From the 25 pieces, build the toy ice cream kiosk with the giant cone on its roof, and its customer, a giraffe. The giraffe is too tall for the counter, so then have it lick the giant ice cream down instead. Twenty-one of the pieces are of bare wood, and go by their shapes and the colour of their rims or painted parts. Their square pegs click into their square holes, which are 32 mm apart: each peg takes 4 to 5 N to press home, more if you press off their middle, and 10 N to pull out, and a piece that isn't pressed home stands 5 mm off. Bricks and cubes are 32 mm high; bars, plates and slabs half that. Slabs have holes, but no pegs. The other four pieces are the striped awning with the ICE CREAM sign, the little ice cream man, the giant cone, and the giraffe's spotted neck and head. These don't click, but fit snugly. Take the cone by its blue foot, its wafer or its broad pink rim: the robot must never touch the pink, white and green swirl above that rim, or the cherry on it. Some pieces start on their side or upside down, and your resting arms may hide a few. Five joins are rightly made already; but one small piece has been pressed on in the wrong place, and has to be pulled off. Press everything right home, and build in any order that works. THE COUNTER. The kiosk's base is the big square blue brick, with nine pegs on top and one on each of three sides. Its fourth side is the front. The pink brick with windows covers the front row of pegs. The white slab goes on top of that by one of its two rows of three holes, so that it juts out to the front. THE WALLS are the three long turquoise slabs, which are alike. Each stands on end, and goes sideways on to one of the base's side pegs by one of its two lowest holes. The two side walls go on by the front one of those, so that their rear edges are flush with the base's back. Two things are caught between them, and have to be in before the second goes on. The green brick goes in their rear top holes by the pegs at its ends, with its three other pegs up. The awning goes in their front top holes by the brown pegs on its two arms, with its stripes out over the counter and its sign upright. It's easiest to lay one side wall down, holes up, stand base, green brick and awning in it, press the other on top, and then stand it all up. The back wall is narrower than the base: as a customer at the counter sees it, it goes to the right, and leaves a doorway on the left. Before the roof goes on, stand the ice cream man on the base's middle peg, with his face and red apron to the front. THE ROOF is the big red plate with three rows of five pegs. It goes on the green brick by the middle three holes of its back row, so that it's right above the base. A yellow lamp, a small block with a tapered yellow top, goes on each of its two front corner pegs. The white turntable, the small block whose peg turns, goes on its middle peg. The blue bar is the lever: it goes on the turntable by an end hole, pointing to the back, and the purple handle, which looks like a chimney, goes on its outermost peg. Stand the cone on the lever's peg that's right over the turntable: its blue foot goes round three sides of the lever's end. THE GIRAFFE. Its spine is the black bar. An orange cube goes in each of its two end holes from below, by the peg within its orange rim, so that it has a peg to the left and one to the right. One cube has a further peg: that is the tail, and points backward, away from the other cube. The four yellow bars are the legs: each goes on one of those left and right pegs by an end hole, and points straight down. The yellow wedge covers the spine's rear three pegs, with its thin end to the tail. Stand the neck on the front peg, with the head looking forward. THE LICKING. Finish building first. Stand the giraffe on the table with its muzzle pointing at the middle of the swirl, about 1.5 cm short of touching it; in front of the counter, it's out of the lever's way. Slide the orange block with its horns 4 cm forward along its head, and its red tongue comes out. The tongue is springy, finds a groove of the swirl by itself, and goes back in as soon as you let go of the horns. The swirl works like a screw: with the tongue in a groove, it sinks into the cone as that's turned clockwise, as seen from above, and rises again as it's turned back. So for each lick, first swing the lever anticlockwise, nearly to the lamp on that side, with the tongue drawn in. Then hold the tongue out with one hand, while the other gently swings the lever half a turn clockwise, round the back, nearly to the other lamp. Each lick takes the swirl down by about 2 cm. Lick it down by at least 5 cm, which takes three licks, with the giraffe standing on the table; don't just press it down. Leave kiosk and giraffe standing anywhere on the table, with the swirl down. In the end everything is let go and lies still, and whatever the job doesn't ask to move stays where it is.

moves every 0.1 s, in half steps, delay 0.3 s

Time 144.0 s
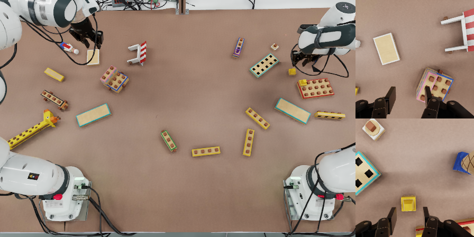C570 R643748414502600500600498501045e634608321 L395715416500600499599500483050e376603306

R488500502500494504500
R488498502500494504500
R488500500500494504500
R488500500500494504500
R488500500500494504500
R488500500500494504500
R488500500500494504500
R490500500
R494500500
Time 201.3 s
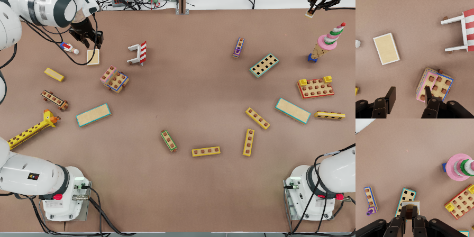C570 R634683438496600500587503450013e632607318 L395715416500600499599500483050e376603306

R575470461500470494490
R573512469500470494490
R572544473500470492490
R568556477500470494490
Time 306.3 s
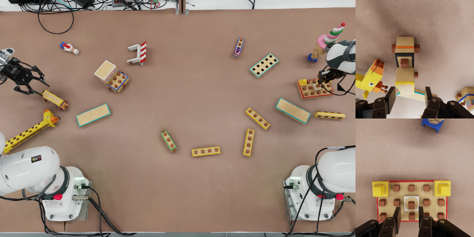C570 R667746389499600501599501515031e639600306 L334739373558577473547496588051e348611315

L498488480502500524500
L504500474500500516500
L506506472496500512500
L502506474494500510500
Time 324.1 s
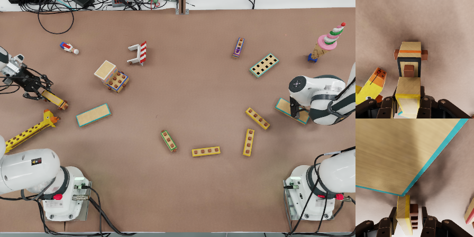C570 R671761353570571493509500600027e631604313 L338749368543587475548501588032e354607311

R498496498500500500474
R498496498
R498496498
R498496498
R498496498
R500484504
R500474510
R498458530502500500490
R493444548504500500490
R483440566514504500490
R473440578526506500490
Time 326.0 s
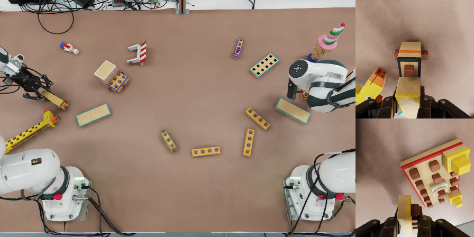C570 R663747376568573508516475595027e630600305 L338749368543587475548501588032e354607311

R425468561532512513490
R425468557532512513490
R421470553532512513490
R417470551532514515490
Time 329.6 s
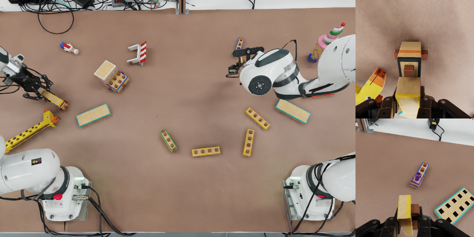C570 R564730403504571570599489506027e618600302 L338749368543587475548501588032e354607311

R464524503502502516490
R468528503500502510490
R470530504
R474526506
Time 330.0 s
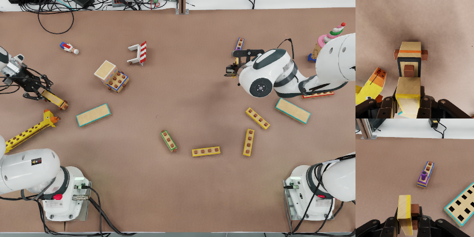C570 R561731403499571571600498503027e617601304 L338749368543587475548501588032e354607311

R478526506
R482524504
R484522504
R486520504
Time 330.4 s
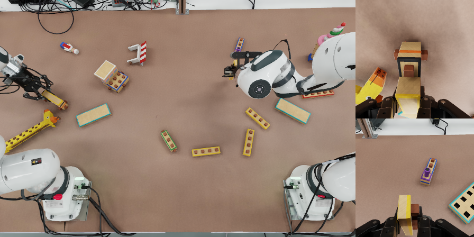C570 R559734403499572570600499502027e616602305 L338749368543587475548501588032e354607311

R486516506
R486512508
R486510508
R486508508
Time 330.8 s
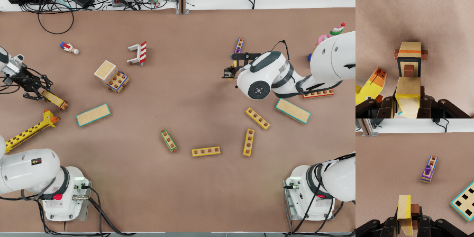C570 R559735402498572569600500503027e615603306 L338749368543587475548501588032e354607311

R486508508
R486508508
R486508508
R486508508
R486508508
R490508506
R494506504
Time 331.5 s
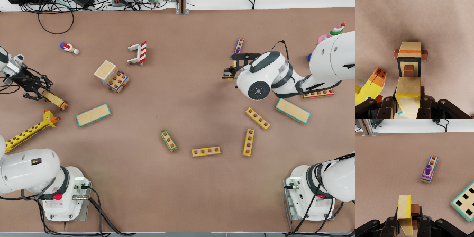C570 R559736402498571570600500503027e615603307 L338749368543587475548501588032e354607311

hold
hold
hold
hold
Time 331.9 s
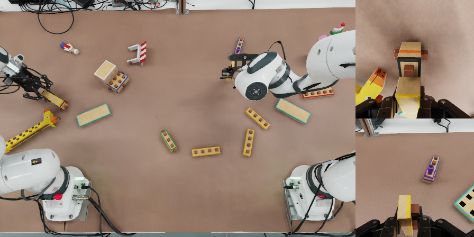C570 R557737403498571570600500503027e614604308 L338749368543587475548501588032e354607311

R500506500
R500514500
R500520498
R500524498
R498522500
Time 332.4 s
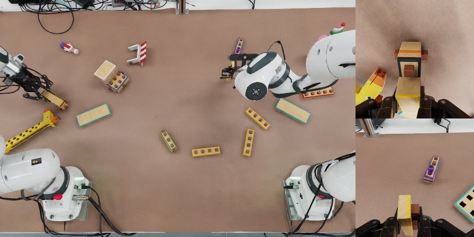C570 R557737403498571571600500503027e614604308 L338749368543587475548501588032e354607311

R498518500
R498514502
R498510500
R498508500
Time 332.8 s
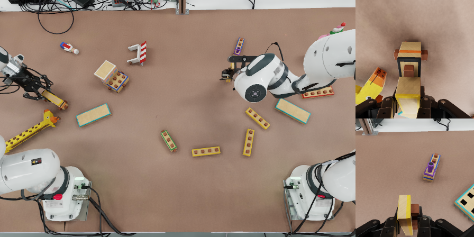C570 R558740403498571571600500502027e613605310 L338749368543587475548501588032e354607311

R500506500
R500506500
R500506500
R500506500
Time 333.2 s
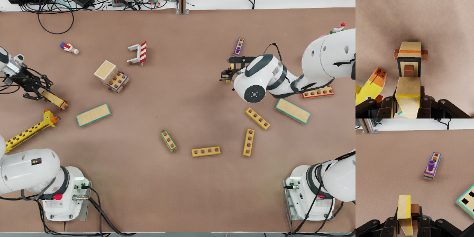C570 R557741403498571570600500503027e612606311 L338749368543587475548501588032e354607311

R500506500
R500504500
hold
R500502500502500500519
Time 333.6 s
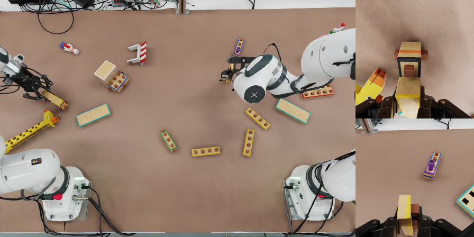C570 R557742403498571571600500503027e612606311 L338749368543587475548501588032e354607311

R500502500502500500519
R500504498500500500519
R500504496500500500513
R500504496
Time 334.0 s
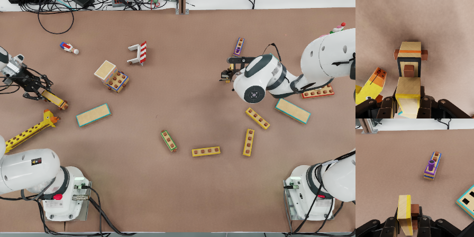C570 R557742403498570571600500503032e612606311 L338749368543587475548501588032e354607311

R500504498
R502504498
R502504498
R502504498
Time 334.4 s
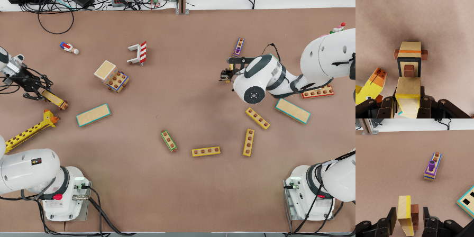C570 R557742403498570571600501503046e612606311 L338749368543587475548501588032e354607311

R502504498
R502504498
R502500494
R502498492
R502490486
R502484480
R505472468
R509460458
R513444444
R517430432
R505418464498500498510
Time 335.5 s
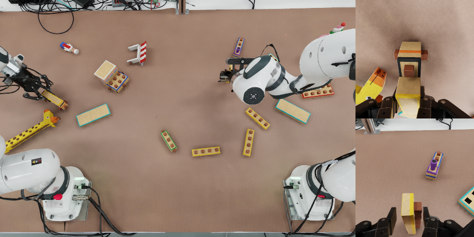C570 R556742402497570571600501504046e612605310 L338749368543587475548501588032e354607311

R494412498498500496510
R488404526494514494510
R485402538490528492500
R489402536486538490500
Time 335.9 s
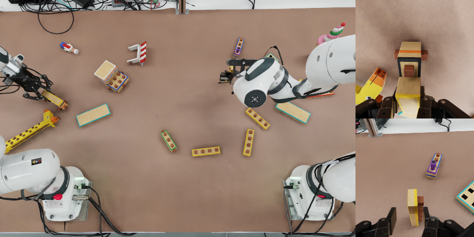C570 R554733398497570572600501502055e614602304 L338749368543587475548501588032e354607311

R492406528484542488500
R502416512482542488500
R510426502478542490500
R520438488474542492500
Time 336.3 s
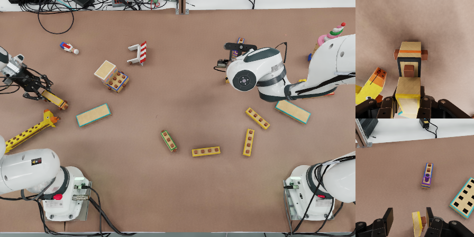C570 R553720404514573567598497483056e615600300 L338749368543587475548501588032e354607311

R526448480470540494500
R530456474466540495500
R531462468464538497500
R527470466462538499500
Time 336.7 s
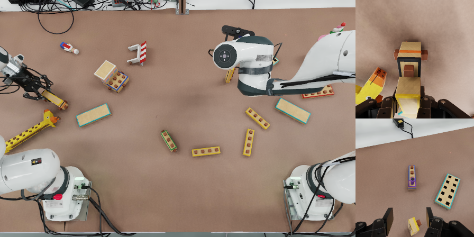C570 R556709404533578554591490460056e614600299 L338749368543587475548501588032e354607311

R523476466460536501500
R516482470458536505500
R512484478456534509500
R510488488456534513500
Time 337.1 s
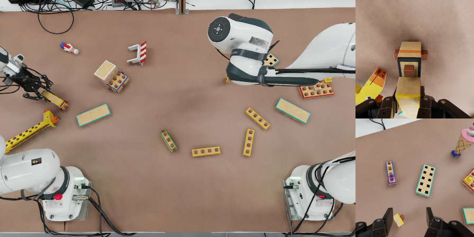C570 R562703398544583533579480442056e613601300 L338749368543587475548501588032e354607311

R508490498454532517500
R504492504454532521500
R498494508456530525500
R494496510456530527500
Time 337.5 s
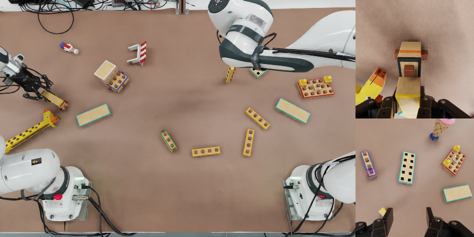C570 R566699394547588507567471431056e612603305 L338749368543587475548501588032e354607311

R490496510457528531500
R490498512459528535500
R488500514461528537500
R490500514463526541500
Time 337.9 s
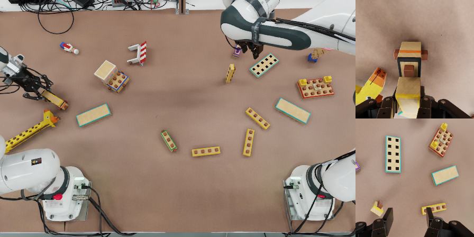C570 R568699394537591481556462426056e611607313 L338749368543587475548501588032e354607311

R490500514465526543500
R490502514469526546500
R490502514473526548500
R490504514477526550500
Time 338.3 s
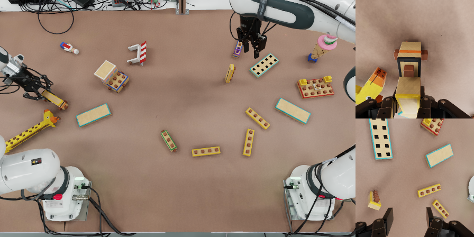C570 R568700394519590461549457424056e613612321 L338749368543587475548501588032e354607311

R490504512479526552500
R492506514483526554500
R494512512487526554500
R494518514491528556500
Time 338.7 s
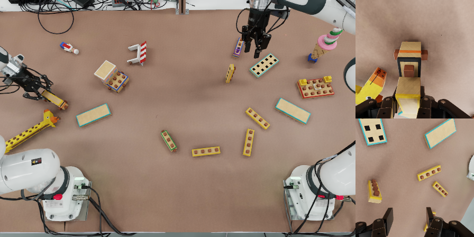C570 R569702395495585448545455423056e618614326 L338749368543587475548501588032e354607311

R494520514495528556500
R496524514499530556500
R498524514503532554500
R498524514507534554500
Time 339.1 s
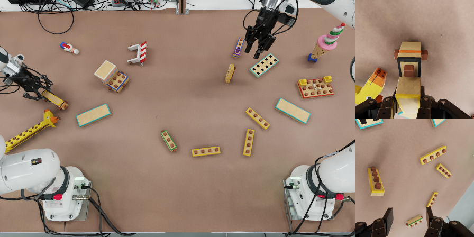C570 R569705396468576443543458420056e624615328 L338749368543587475548501588032e354607311

R500524512511534552500
R504524512513536550500
R506524512517538548500
R508528512519538546500
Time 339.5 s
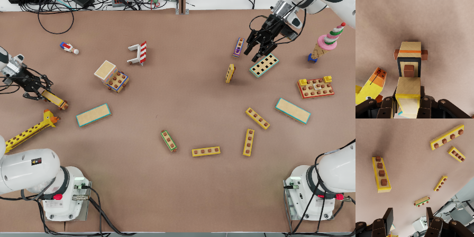C570 R568711398443563448539466415056e630614328 L338749368543587475548501588032e354607311

R510532512521540544500
R510536514523540540500
R510536514523536534500
R510532516522532528500
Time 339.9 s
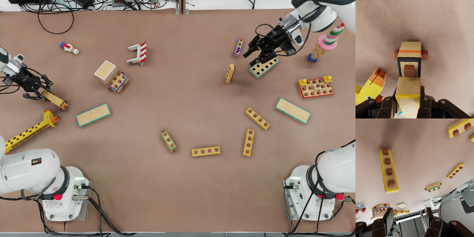C570 R568718398422549461531476408056e634614328 L338749368543587475548501588032e354607311

R508518518518524520500
R506514522518522516500
R504512526518522514500
R504512526518522514500
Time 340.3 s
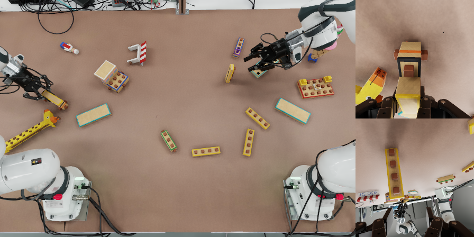C570 R569724397411538474522485404056e637614329 L338749368543587475548501588032e354607311

R506514524518520512500
R508516524518520512500
R510516526518520512500
R510514526516520510500
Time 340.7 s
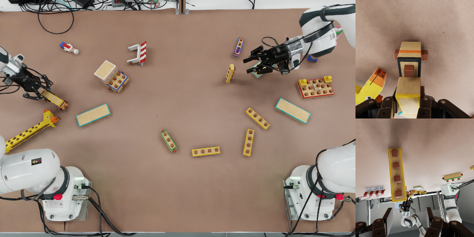C570 R568726398408534481517489402056e638615329 L338749368543587475548501588032e354607311

R512510524514518508500
R512504524512514504500
R510500524512512502500
R510496526512512502500
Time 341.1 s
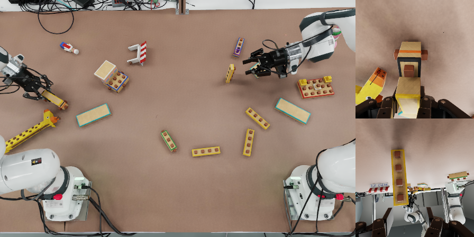C570 R568729398406530486512492401056e639616330 L338749368543587475548501588032e354607311

R510496526512512502500
R510496526512512502500
R512496524512512502500
R512496524512512502500
R512496518510508500500
R510498514510508500500
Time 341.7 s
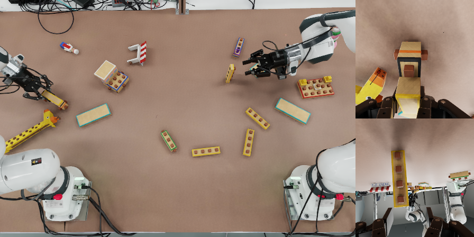C570 R568729399405529487511493401056e639617331 L338749368543587475548501588032e354607311

R508498512508506500500
R506498512508506500500
R506496512508506500500
R508498512508506500500
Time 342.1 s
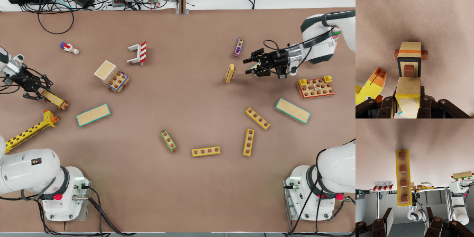C570 R568729399405529489510494401056e639617331 L338749368543587475548501588032e354607311

R508498512508506500500
R508498512508506500500
R508498512508506500500
R508498512508506500500
R508496510506506500500
R506496504
R502496500
R500496500
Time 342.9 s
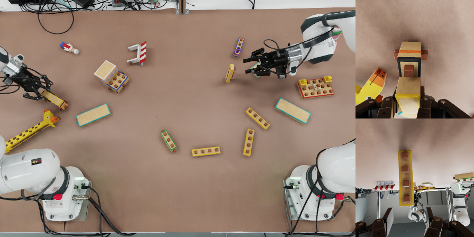C570 R569729401405529491508497400056e640617331 L338749368543587475548501588032e354607311

R500496500
R500494500
R500494500
R498508500504504502500
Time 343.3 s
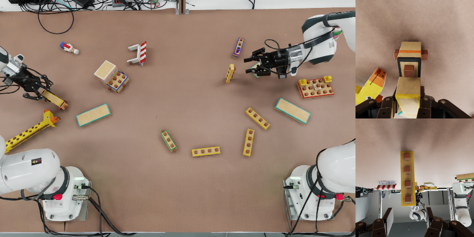C570 R569729401405529492508497400056e640617331 L338749368543587475548501588032e354607311

R496520502504508506500
R496528500504510506500
R496526500504506506500
R494524502
R492520504
R490518506
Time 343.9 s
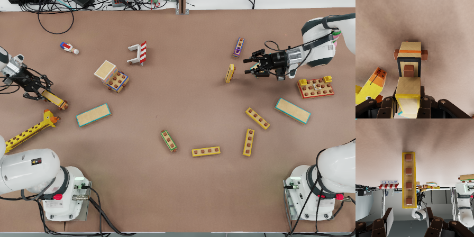C570 R568732401404527496504499400056e640618331 L338749368543587475548501588032e354607311

R488516508
R486514510
R482512510
R486508510
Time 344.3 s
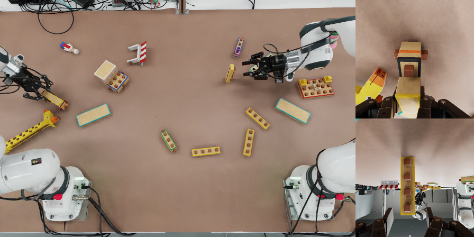C570 R568735400403526496504500400056e641619333 L338749368543587475548501588032e354607311

R488506510
R492506512
R494506512
R496506512
